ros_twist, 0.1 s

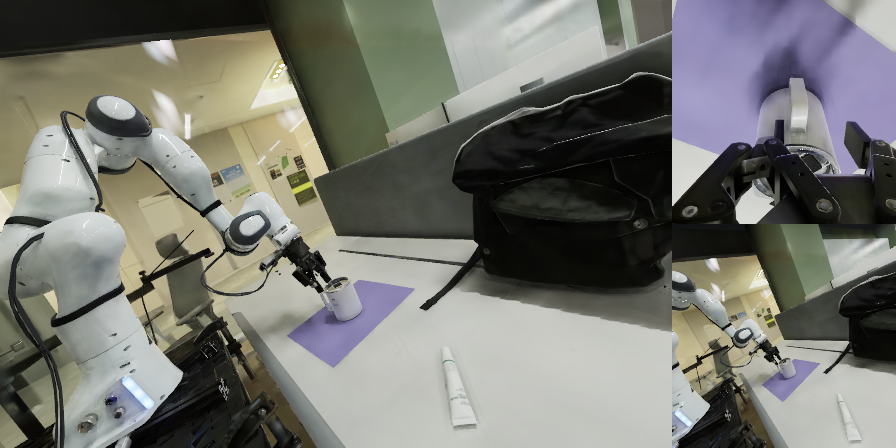R 477 42 103, 16 -24 -96, 83 55 0, 55. Camera 191 -698 419, 47 86 -19, 77 -51 -38

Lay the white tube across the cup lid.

twist: {linear: {x: -0.002, y: -0.126, z: 0.048}, angular: {x: 0.02, y: 0.01, z: 0.29}}
gripper: {position: 0.055}
